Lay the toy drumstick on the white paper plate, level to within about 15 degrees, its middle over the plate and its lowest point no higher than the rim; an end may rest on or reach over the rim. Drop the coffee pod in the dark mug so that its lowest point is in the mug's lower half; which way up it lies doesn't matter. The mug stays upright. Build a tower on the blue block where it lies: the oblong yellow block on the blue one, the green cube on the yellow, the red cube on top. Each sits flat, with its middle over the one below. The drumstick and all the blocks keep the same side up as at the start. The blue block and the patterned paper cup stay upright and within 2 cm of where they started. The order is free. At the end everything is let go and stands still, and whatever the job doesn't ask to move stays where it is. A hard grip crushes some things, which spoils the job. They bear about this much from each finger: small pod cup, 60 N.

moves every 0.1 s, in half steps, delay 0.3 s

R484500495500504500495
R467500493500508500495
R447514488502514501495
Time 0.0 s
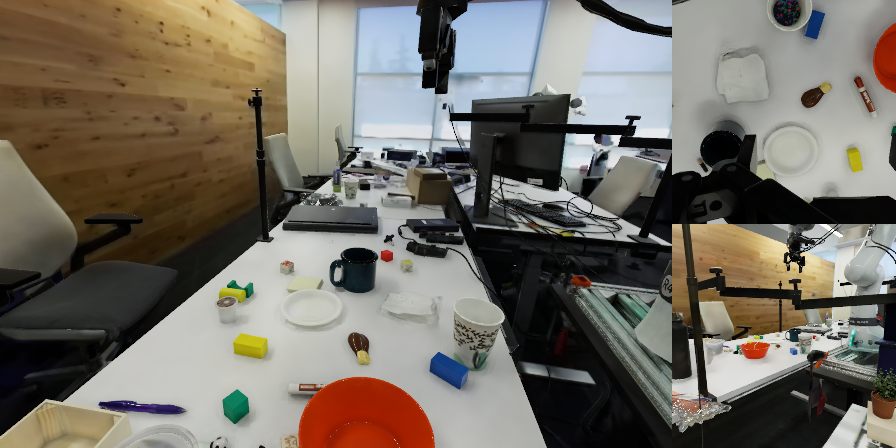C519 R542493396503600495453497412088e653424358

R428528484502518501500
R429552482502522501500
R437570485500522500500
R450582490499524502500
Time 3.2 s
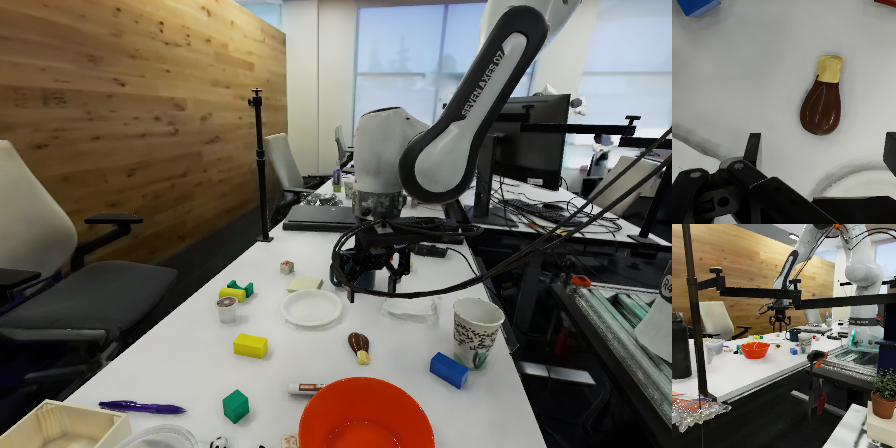C519 R519588389501600498404500471082e600440372

R484528507503508502500
R484526507503508502500
R485524505504506500500
R486524504504506500500
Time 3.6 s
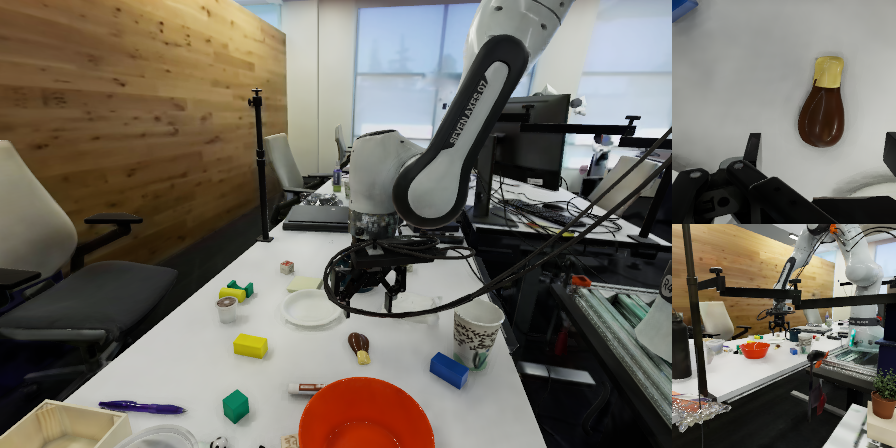C519 R518596389501600498403500476082e594445373

R486522504503506502500
R488522505503506502500
R490522506503506502500
R489514507
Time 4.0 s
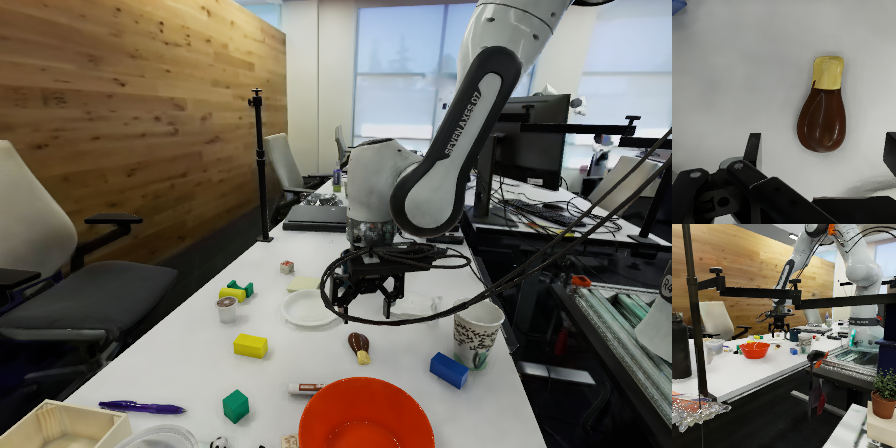C519 R517599389501600498402501479082e591447374

R490508506
R490504506
R490500506
R491500504
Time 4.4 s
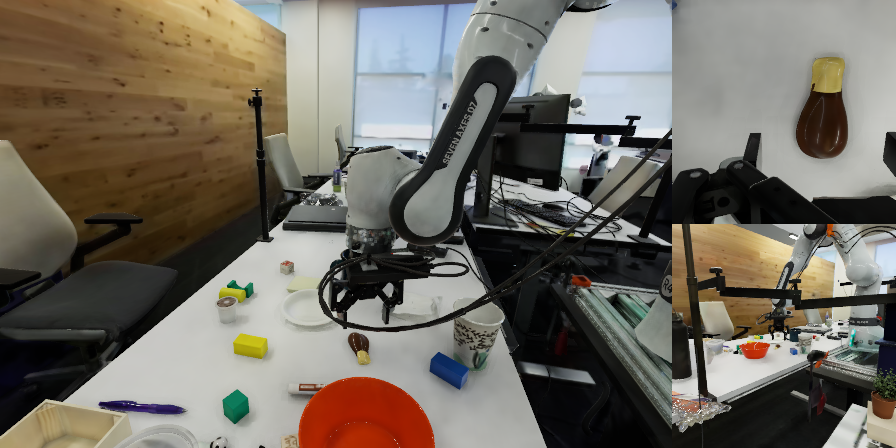C519 R517602389501600499402501480082e590449374

R493500505
R494502503
R496502502
hold
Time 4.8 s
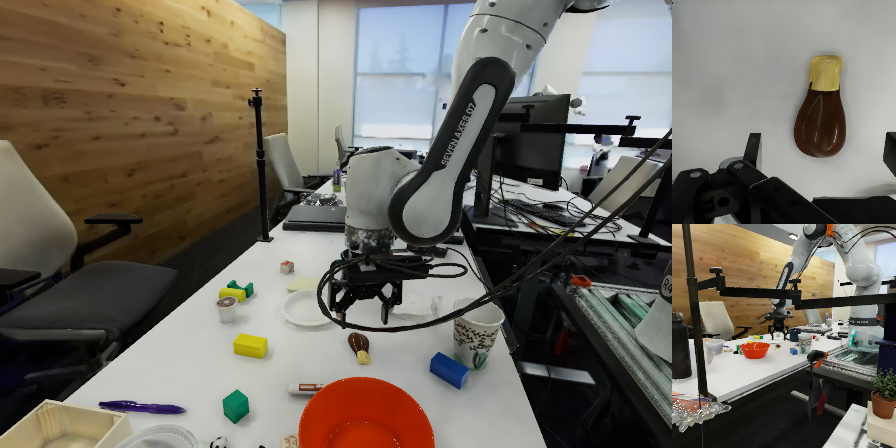C519 R516602389501600499402500481082e589449373

hold
hold
hold
hold
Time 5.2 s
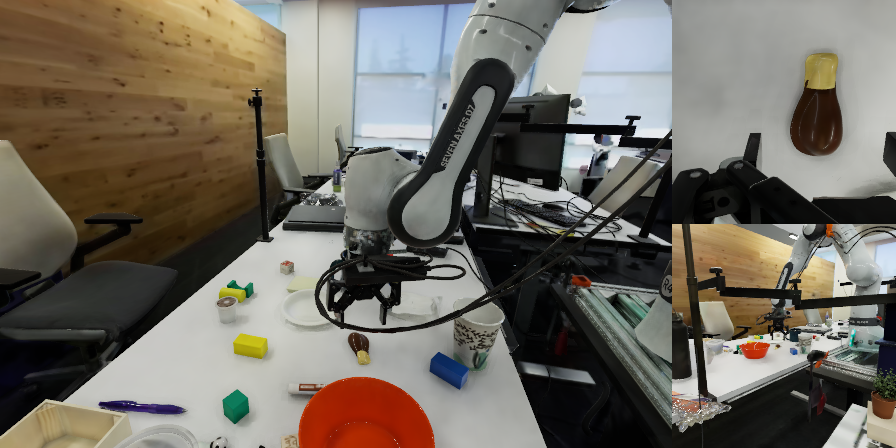C519 R516602389500600500402500482082e589450373

hold
R497518501
R495532501
R495544501
R495538501
R495534501
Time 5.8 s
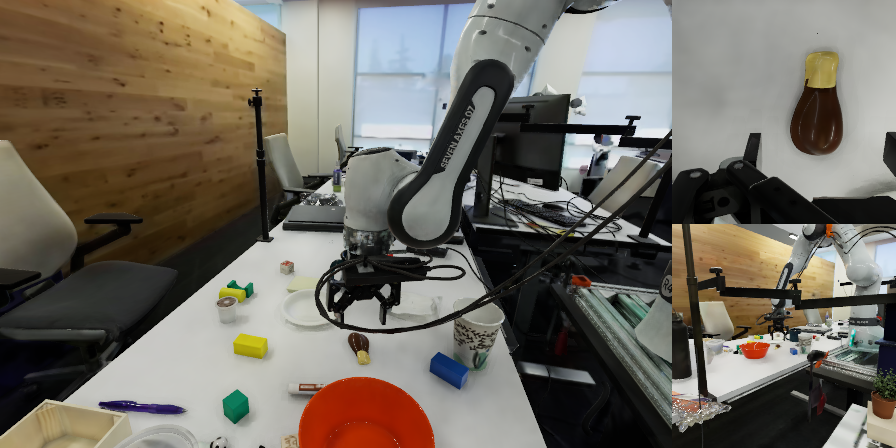C519 R516603390500600500402500481082e588450373

R495528501
R495524501
R496522502
R497522501
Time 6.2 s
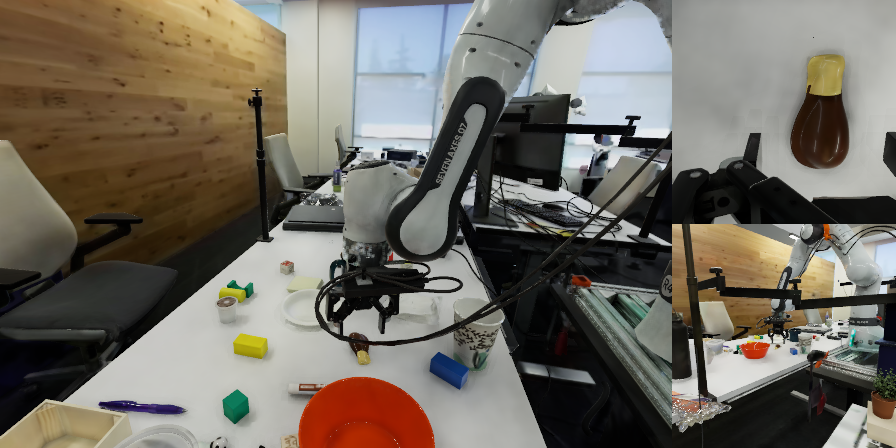C519 R515609390500600500402500481082e585454374

R497522501
R497522501
R497516501
R497510501
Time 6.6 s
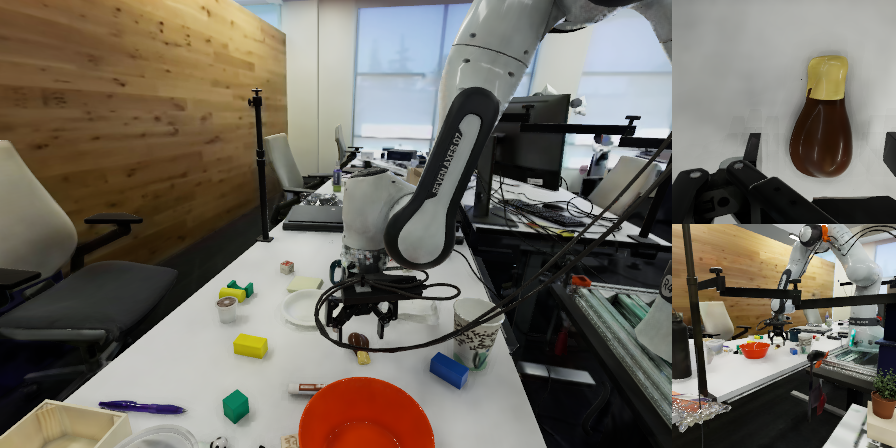C519 R515612390500600500402500481082e584456374

R497504501
hold
hold
hold
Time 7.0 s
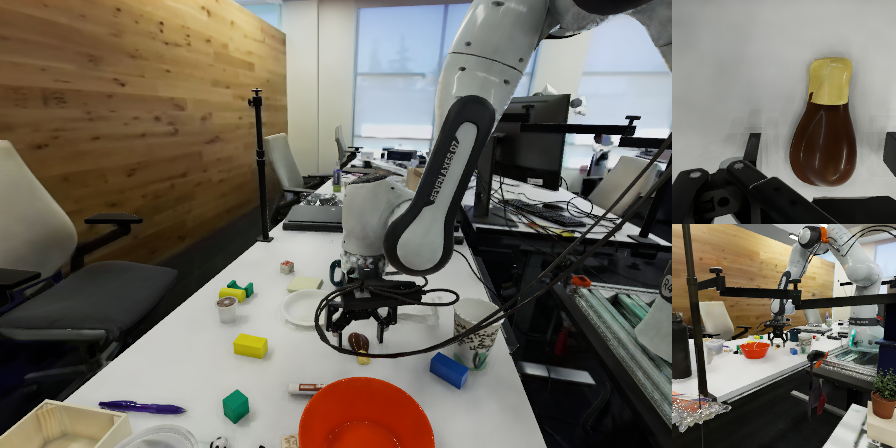C519 R515614390500600500402500481082e582458374

hold
hold
R503500499498500499460
R503500499498500499460
R503500499498500499460
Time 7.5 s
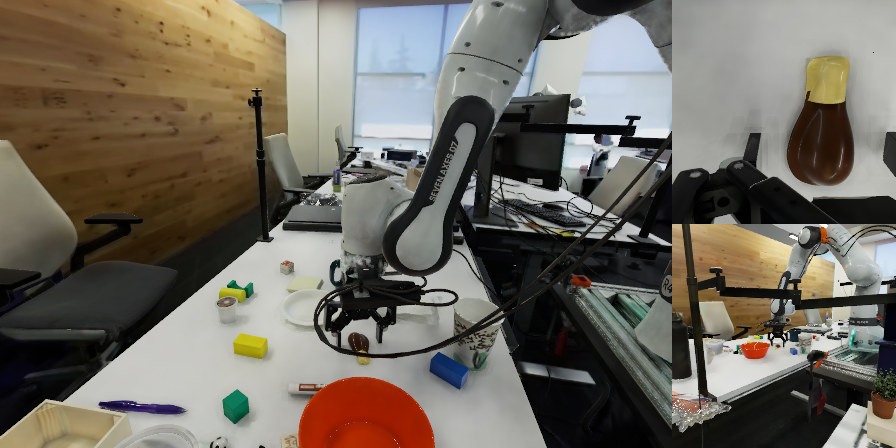C519 R515614390500600500402500481082e582458374

R503500499498500499460
R501502498498500499460
R503506495498500499460
R505480496498500499460
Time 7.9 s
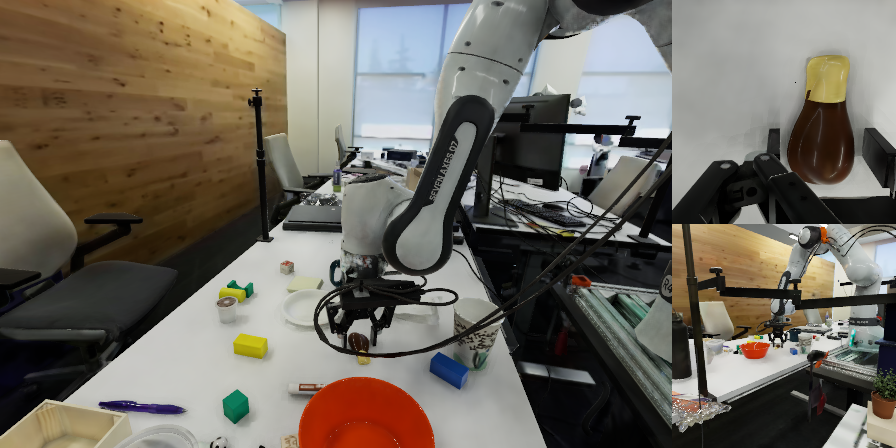C519 R515614390500600500402500482053e582458374

R505458496498500499460
R498424503498500499460
R492392514
R484384528
